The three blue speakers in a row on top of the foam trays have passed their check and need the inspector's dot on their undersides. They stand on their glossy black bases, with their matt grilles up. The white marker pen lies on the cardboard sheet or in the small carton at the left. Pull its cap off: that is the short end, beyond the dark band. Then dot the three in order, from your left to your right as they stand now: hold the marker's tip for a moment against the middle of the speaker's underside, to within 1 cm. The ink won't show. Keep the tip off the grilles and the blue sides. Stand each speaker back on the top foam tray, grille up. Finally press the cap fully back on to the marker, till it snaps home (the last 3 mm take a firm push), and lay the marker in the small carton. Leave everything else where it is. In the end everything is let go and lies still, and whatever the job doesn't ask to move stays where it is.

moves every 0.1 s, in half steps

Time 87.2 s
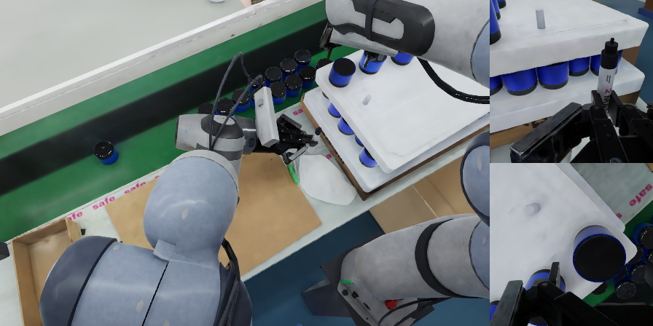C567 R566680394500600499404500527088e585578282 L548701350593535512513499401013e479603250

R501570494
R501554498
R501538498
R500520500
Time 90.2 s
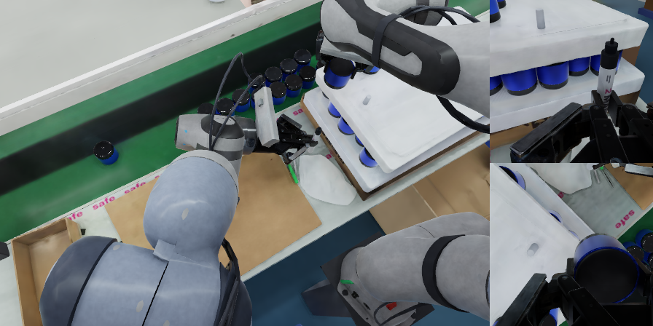C567 R558668378499600500404499528060e589578264 L548701350593535512513499401013e479603250

R476496405
R483492419
R480494416
R483496419
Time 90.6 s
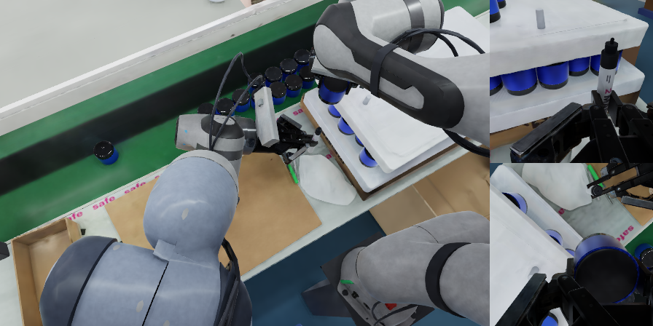C567 R553669367501600500404501527060e591580255 L548701350593535512513499401013e479603250

R482500421
R483500431
R485500441
R488500449
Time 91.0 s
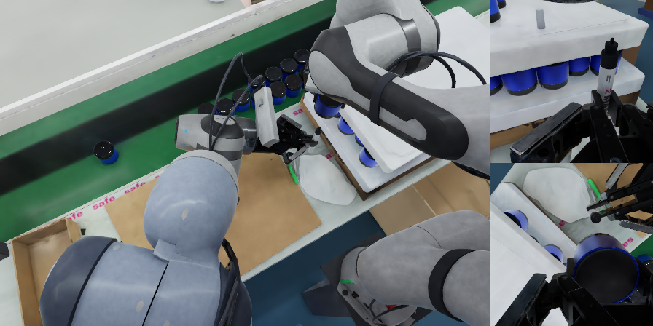C567 R550671359501600500404501527060e593581249 L548701350593535512513499401013e479603250

R490500454
R490500459
R491498464
R491496469
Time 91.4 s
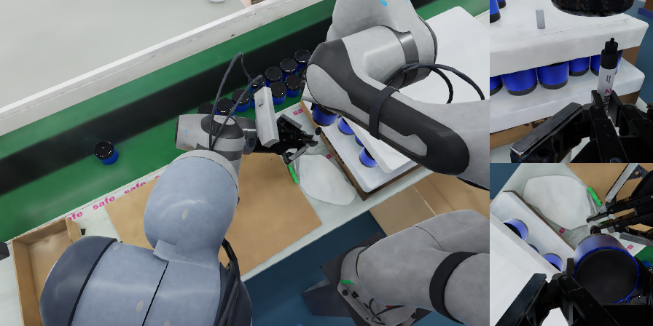C567 R549672355501600500404501527060e594582246 L548701350593535512513499401013e479603250

R493496470
R492496471
R492496471
R494494477
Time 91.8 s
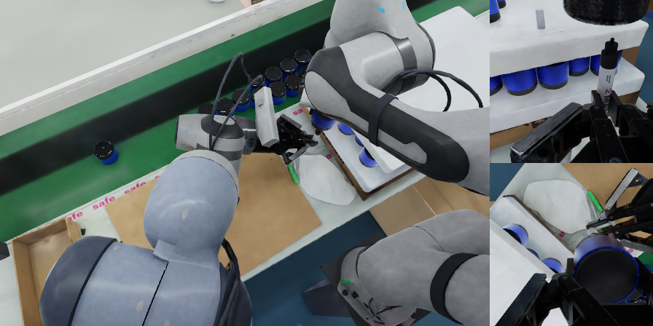C567 R548673353502600499404502527060e595583245 L548701350593535512513499401013e479603250

R497492480
R497490485
R496490487
R496490487
R496490487
R497490487
R497490487
R497490487
R497490487
R497490487
